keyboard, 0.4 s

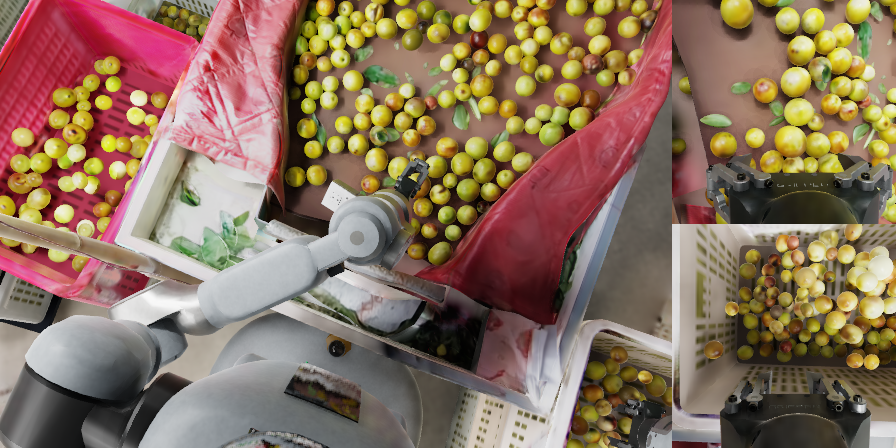R 453 1071 -137, 0 100 0, -28 0 -96, 41. L 133 1104 257, 31 86 40, 42 -50 76, 102. Camera 1160, 0 98 18, 100 0 0

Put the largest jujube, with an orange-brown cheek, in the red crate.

R> x1 L> f7 w2 x9
